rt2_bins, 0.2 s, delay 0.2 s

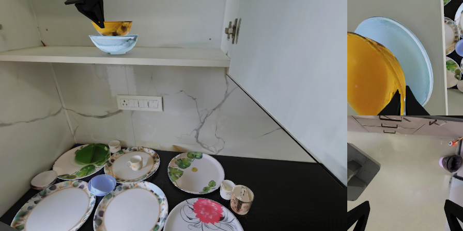R 347 -240 487, 27 -1 -96, 62 -77 18, 89. L 376 681 720, 48 16 -86, -78 -38 -50, 6. Base. Head 45 28. Camera 94 77 715, 63 62 -46, 70 -71 0

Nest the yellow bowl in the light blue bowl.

0 128 128 128 128 128 128 2 129 126 123 127 127 127 203 128 128 128 128 128
